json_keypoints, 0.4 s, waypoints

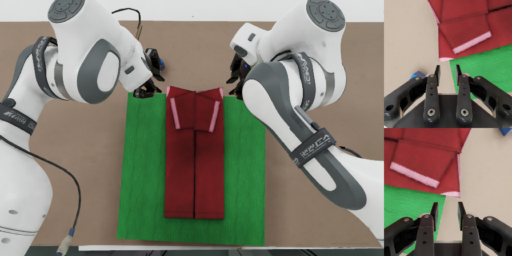R 637 -119 172, -7 30 -95, 98 18 -2, 31. L 644 93 173, -8 -29 -95, -97 25 1, 32. Camera 431 -11 863, 12 1 -99, 0 -100 -1
{"right": {"points": [645.0, -155.5, 286.3, 611.7, -123.8, 172.5, 661.6, -114.9, 171.7]}, "left": {"points": [654.2, 128.1, 286.9, 618.9, 99.9, 172.8, 669.3, 87.0, 172.2]}}

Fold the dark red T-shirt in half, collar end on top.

{"right": {"points": [648.8, -111.7, 252.3, 617.4, -79.5, 138.1, 668.0, -71.1, 138.1]}, "left": {"points": [659.2, 85.1, 252.7, 624.5, 55.9, 138.6, 675.5, 43.0, 138.5]}}
